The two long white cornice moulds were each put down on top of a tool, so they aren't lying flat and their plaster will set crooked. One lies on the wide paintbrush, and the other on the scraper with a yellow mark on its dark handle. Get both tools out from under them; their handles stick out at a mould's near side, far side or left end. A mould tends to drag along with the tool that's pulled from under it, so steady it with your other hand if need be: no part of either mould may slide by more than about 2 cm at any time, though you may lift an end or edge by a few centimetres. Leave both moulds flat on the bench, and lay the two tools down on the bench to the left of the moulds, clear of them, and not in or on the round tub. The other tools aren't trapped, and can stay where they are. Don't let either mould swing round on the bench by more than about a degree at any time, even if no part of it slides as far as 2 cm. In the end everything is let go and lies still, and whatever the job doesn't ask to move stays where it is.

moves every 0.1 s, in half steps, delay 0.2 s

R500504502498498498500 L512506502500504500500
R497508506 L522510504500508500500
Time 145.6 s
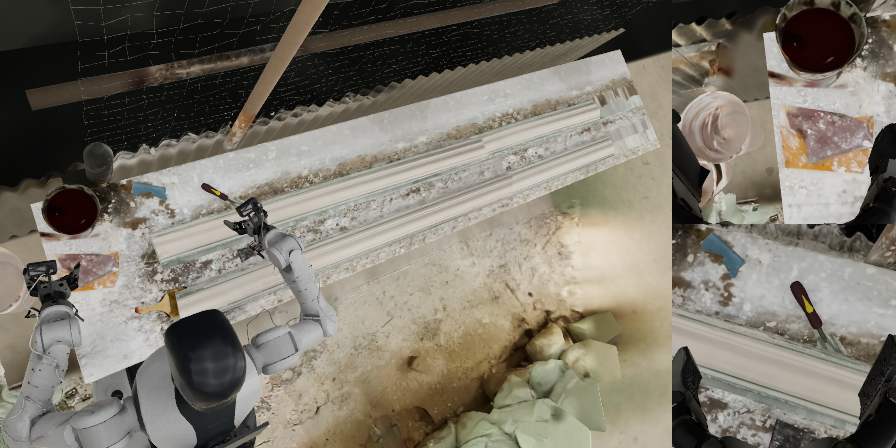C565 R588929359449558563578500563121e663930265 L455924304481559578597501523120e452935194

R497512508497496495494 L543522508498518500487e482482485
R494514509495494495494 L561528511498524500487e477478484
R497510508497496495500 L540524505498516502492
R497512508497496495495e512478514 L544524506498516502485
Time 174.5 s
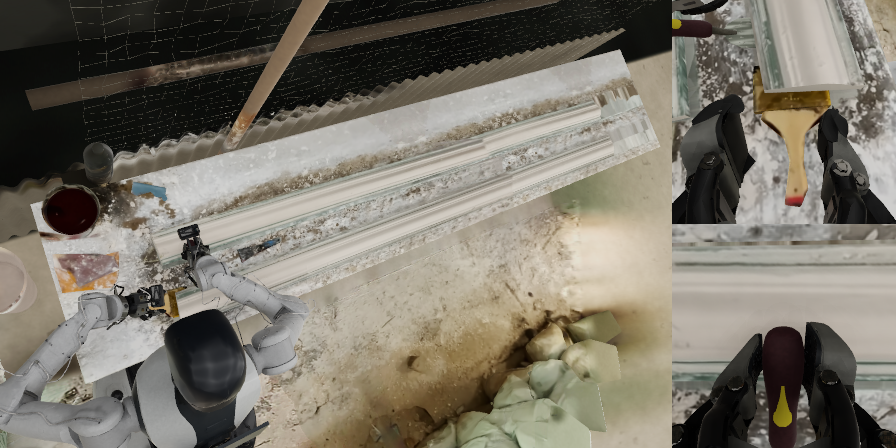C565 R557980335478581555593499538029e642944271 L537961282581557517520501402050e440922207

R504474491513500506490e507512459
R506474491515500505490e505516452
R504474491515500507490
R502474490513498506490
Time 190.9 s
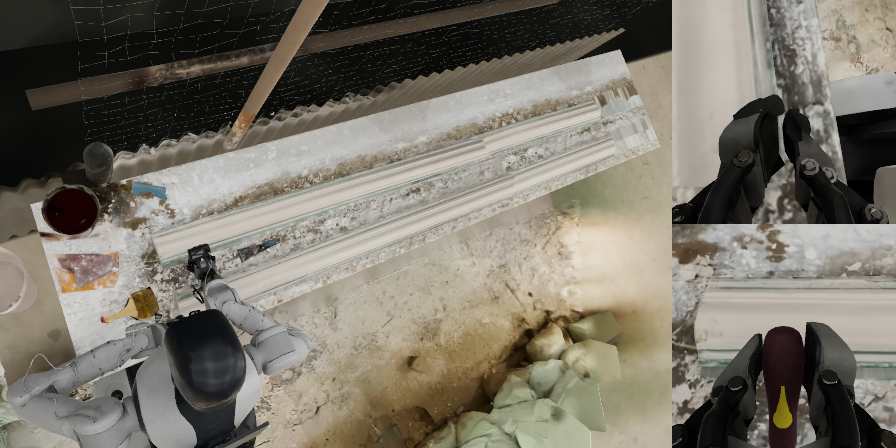C565 R559964329467553578592500539029e647947244 L568980264575563521527500404000e452933211

R495484526506504503490 L489516504
R495486528 L489516504
R495486530 L489516504
R495488530 L489514504
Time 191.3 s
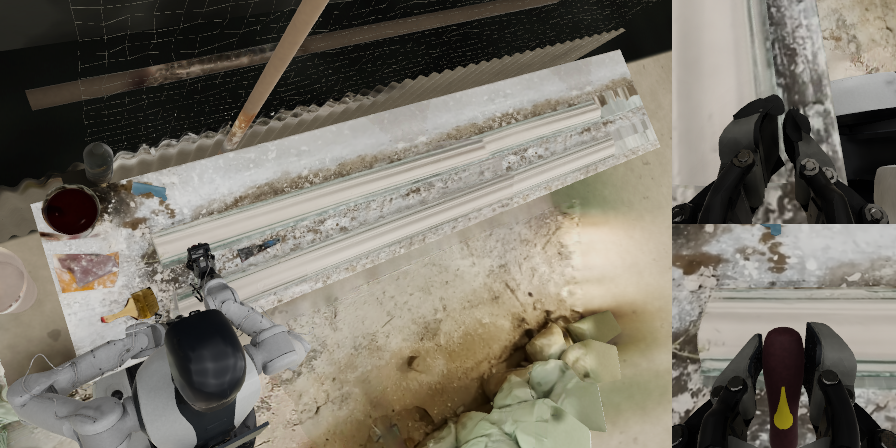C565 R558962331467551579592500538029e644949242 L567980264575563521527500404000e452933211

R493488529 L489514504
R493488529 L489514502
R492494531502500500490 L489514502
R492498533498500498490 L491510503
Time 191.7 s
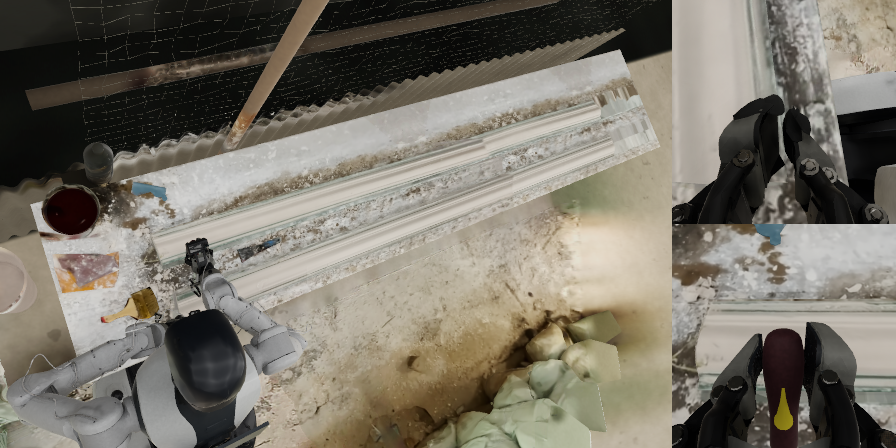C565 R556962335467551580592500538029e642950245 L567981264574563521527500404000e452933211

R497494526 L491510503
R498484522502502500490 L496508501
R499482518500502500490 L496506501
R498478520 L496506501
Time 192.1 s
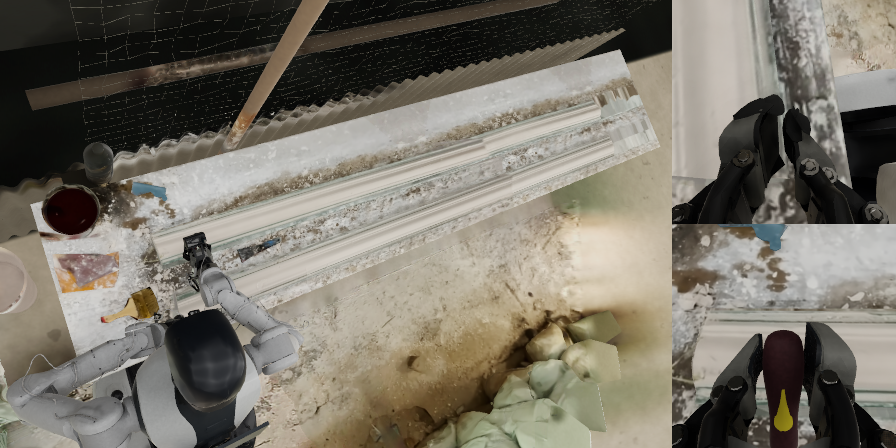C565 R554963339467553578592500539029e639951249 L566982264574564521528500404000e451933211

R498486510 L496506501
R499488504 L496506501
R502488500 L496506501
R502488500 L496506501
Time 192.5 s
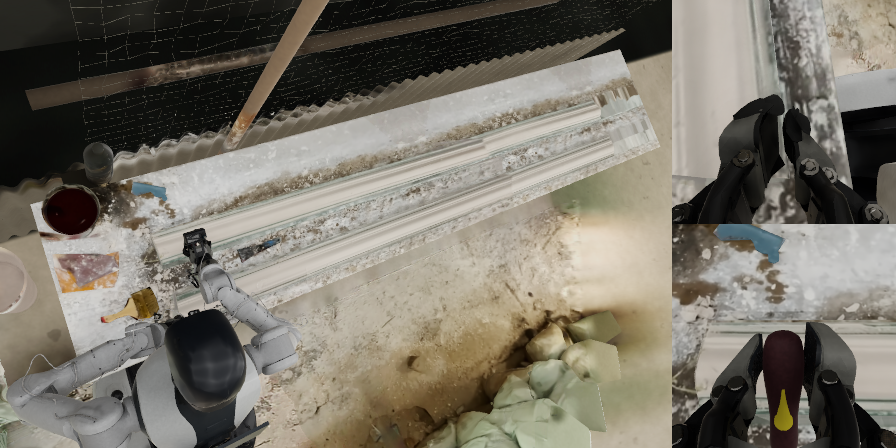C565 R554959341468552579592500538028e637952251 L566982264574564522528500404000e451933211

R502492502 L496506501
R502494502 L496506501
L496506501
L496506501
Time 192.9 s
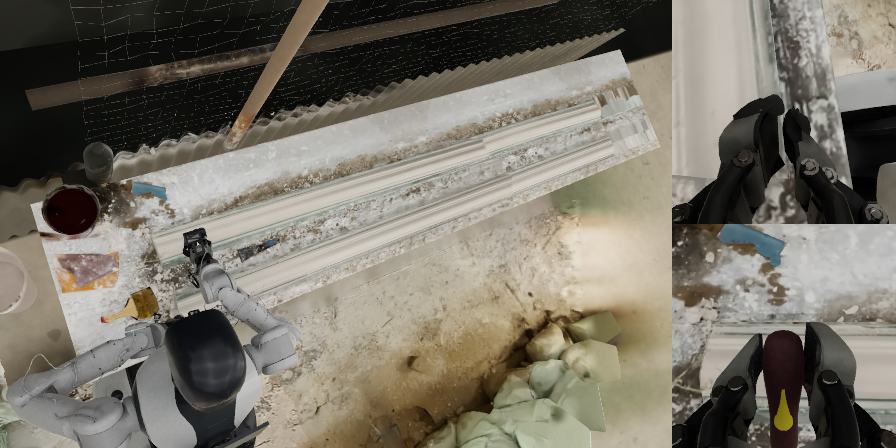C565 R554957341467552579592500538028e637952252 L566982264574564522528500404000e451933211

L496506501
L496506501
L496506501
L496506501
L496506501
L496506501
L496506501
L496506501
L496506501
L496506501
R491498503498500500490 L500498502
R483494503 L502492500
R457492504496498499490 L498472502
R436496505494498497490 L494450501
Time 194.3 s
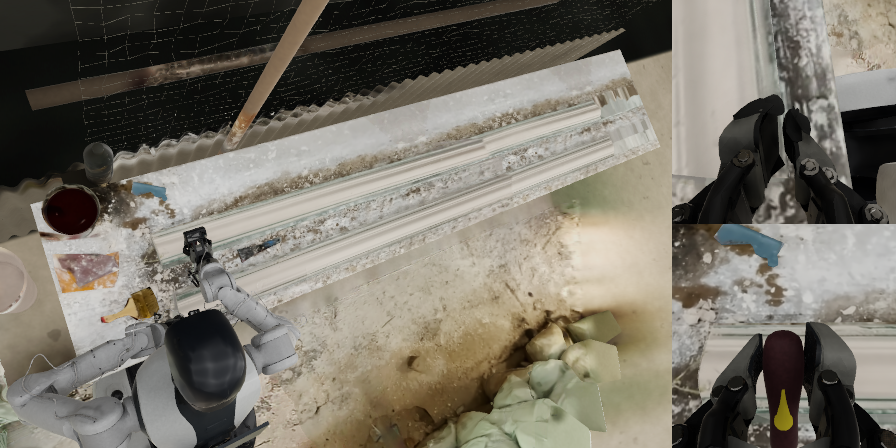C565 R553957342468553579593500537028e635952254 L566982264573565521528500404000e451933211

R426500507491498496490 L479440504504500499514
R422508504489496496490 L465444504502500498507
R426508507489498496490 L461450503
R428514505487498496490 L453458504502500498509
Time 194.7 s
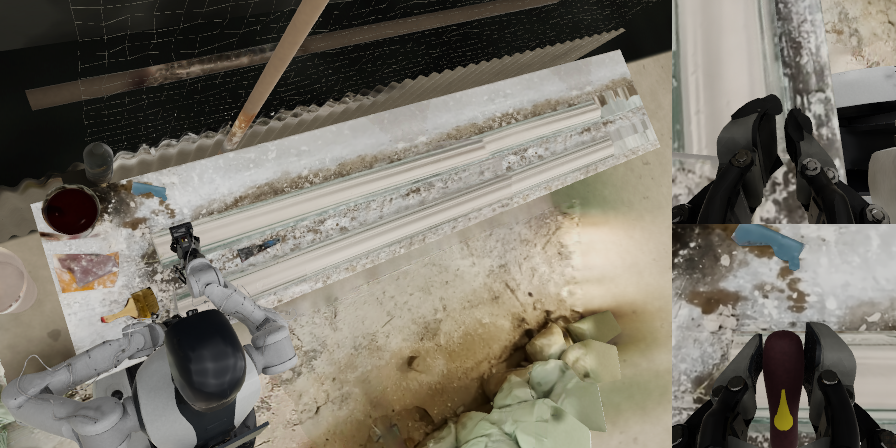C565 R542957343470559575593499538028e623953261 L562974264572566521529500404005e448930210

R426516507487498496490 L442464504504498501511
R426520505485498493490 L438468505502498500507
R451510503491498496490 L463474502
R453510504491498496490e446492507 L459480505502498500515
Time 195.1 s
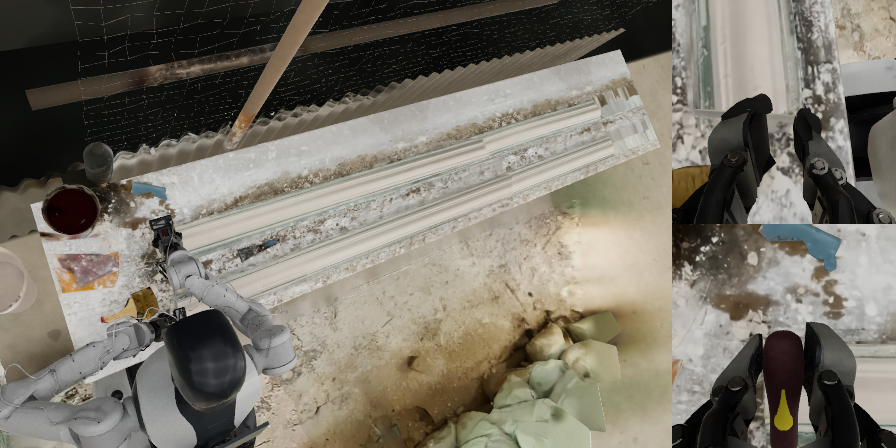C565 R528961345472567569592499538028e609953268 L551968265572566522530500405015e441922206

R440522504487498494490e432486508 L447476501502498500515
R428524503483498495490 L432476504502498500509
R455512504491498496490 L459480503
R461516503491498496490 L459482505502498500515
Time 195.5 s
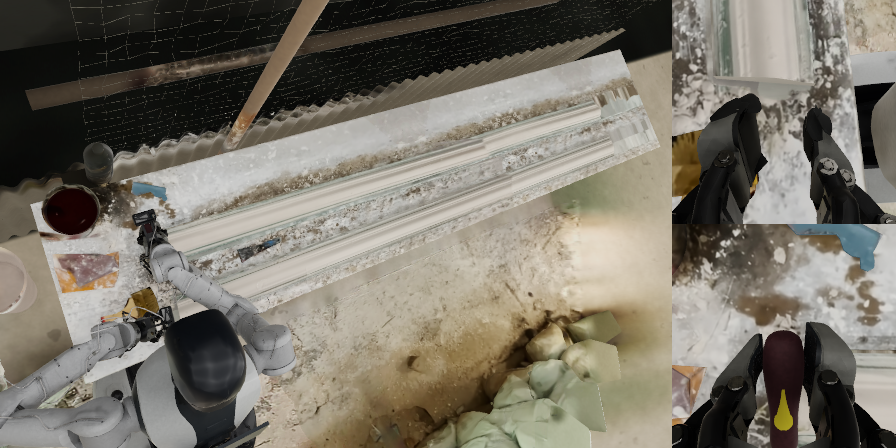C565 R517965346474574562592499539028e596950271 L540964265571567523531500405029e435914200

R457530502485498493490 L447476501502498500515
R449532503483498493490 L432476504502498502509
R467518504491498496490 L461482503e492476474
R471528503489498496490 L459484505502498500512e494478475
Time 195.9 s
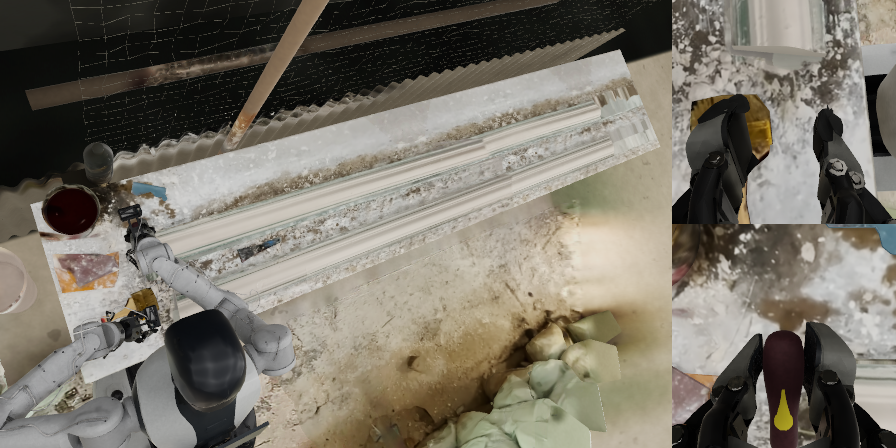C565 R508970347477581554592500540028e587945275 L529961266570567524533500406044e431906193

R469544503485500493490 L451482501500498498512
R471540501485500493490 L453486504500498500507
R478532500489500496490 L471490503500498500505
R483528503492500497490 L483490503
